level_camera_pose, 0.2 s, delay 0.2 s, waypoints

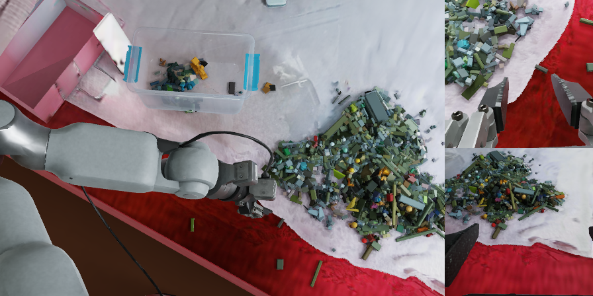R 402 1046 -14, 21 57 79, 97 -1 -25, 100. L 103 1158 225, 51 86 -2, -3 -1 -100, 42. Camera 1274, 0 96 29, 100 0 0
R601761246521557579597499475100 L526790306551586498497499400042

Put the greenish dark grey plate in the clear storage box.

L529798292548587496496498400043
